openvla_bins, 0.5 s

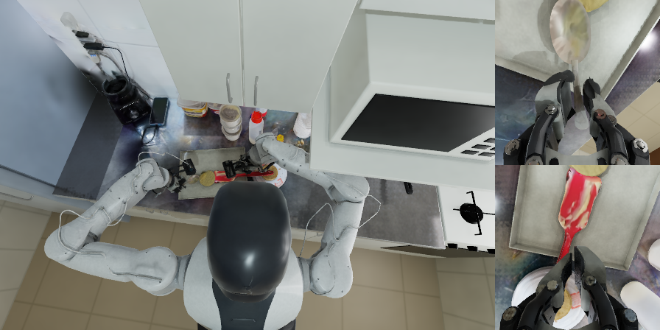R -36 16 1085, -47 33 82, -32 -93 18, 2. L -304 95 1117, 24 25 94, 47 81 -34, 10. Camera 1126, -1 -36 -93

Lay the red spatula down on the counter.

156 136 155 114 115 157 69 127 127 128 128 127 128 0
